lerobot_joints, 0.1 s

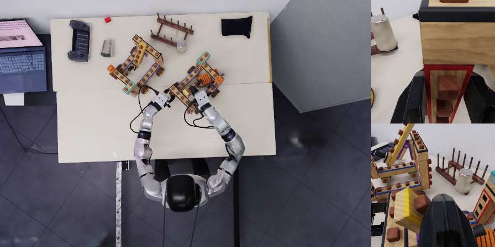R joints -78 -49 37 11 77 37 -8, 459 -73 258, 84 47 -26, 49 -87 1, 0. L joints -72 28 -44 54 -48 7 -33, 471 16 138, 63 -74 -24, -76 -65 1, 31. Camera 240 -24 1505, 5 -1 -100, -9 -100 0
{"right_j1.pos": -77.8, "right_j2.pos": -48.8, "right_j3.pos": 37.0, "right_j4.pos": 11.5, "right_j5.pos": 77.0, "right_j6.pos": 36.6, "right_j7.pos": -8.2, "right_grip.pos": 0, "left_j1.pos": -71.9, "left_j2.pos": 27.6, "left_j3.pos": -43.6, "left_j4.pos": 53.7, "left_j5.pos": -47.8, "left_j6.pos": 6.6, "left_j7.pos": -32.6, "left_grip.pos": 38}

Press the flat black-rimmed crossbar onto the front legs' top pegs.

{"right_j1.pos": -77.3, "right_j2.pos": -48.4, "right_j3.pos": 36.6, "right_j4.pos": 8.8, "right_j5.pos": 78.7, "right_j6.pos": 37.3, "right_j7.pos": -10.7, "right_grip.pos": 0, "left_j1.pos": -71.9, "left_j2.pos": 27.6, "left_j3.pos": -43.6, "left_j4.pos": 53.7, "left_j5.pos": -47.8, "left_j6.pos": 6.6, "left_j7.pos": -32.6, "left_grip.pos": 0}
